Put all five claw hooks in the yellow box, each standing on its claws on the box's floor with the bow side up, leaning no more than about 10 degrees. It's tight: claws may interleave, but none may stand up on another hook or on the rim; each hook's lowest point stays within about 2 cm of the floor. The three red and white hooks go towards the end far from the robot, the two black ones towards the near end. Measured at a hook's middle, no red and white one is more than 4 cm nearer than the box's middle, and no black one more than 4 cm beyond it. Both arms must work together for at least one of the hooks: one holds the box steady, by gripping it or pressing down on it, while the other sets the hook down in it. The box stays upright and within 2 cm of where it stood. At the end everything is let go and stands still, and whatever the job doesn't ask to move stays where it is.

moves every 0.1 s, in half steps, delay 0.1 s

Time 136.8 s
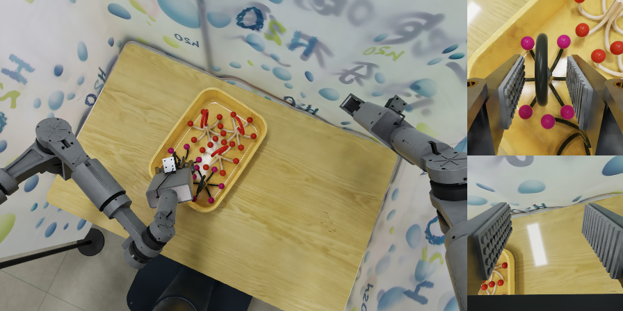C580 R569656299509588547582520446053e542531212 L461710279489587549598500521032e412647281

L505476487
L505476485
L503476488500500500509
L503474492500500500509
L504474494499500498507
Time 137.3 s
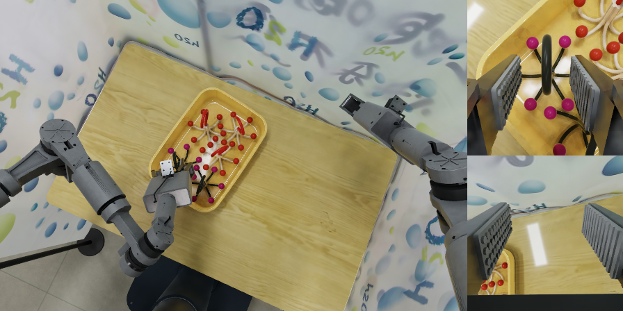C580 R569656299509588547582520446053e542531212 L461704276488586549598501522040e415646280

L503474492
L501474493
L504476494
L503476497500500500507
L502474499500500500507
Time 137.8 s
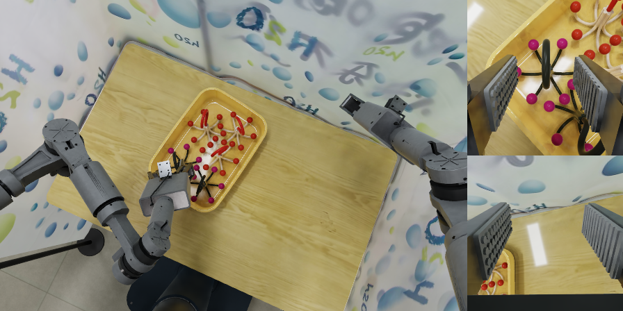C580 R569656299509588547582520446053e542531212 L461697275489587549598500522043e418644280

L502474499500500500506
L502472499
L502480499
L502492499e501506493
Le500508494
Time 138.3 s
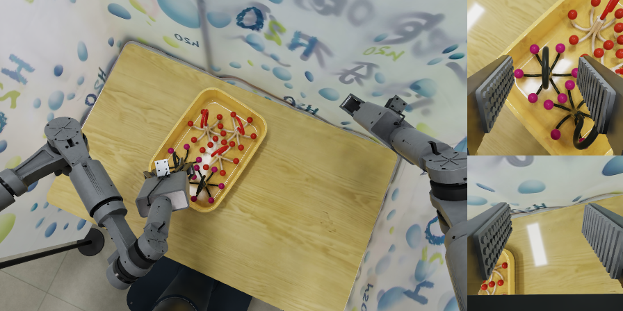C580 R569656299509588547582520446053e542531212 L462691275489587549598500522048e420643280

hold
hold
hold
L493494509
L485490517
L486488519
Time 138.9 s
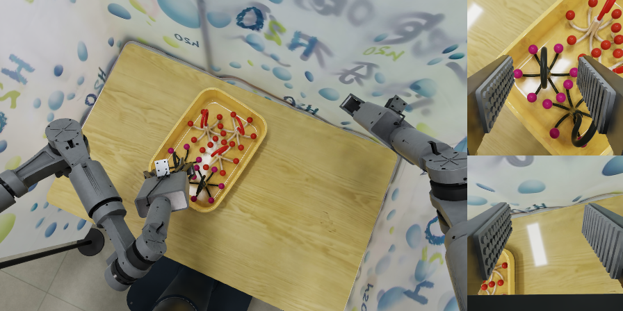C580 R569656299509588547582520446053e542531212 L461690275489587549598500521048e420643280

L487488521
L490492513
L490492513
L488488518
L485486521
